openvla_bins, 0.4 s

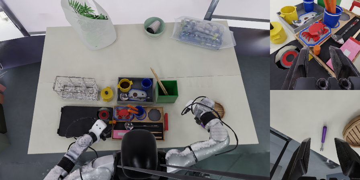R 337 155 1048, 16 51 84, 67 -68 29, 40. L -120 166 1003, 60 -39 70, 72 64 -26, 34. Camera 1103, 0 -37 -93

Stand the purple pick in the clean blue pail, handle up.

136 128 130 127 134 131 125 128 128 128 128 128 128 106
